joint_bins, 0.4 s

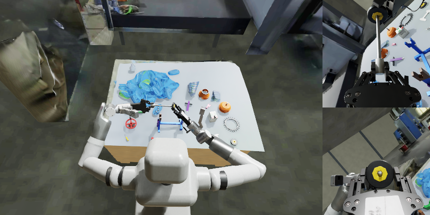R joints 30 63 -61 -120 101 -26 22, 418 -55 345, 58 71 39, 75 -28 -60, 51. L joints -29 47 20 -98 -21 -23 -59, 447 91 319, 24 -96 -13, -63 -6 -78, 16. Camera -122 19 1243, 51 1 -86, 3 -100 1

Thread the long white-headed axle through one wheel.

131 112 123 133 117 128 116 146 128 128 128 128 128 128 128 0
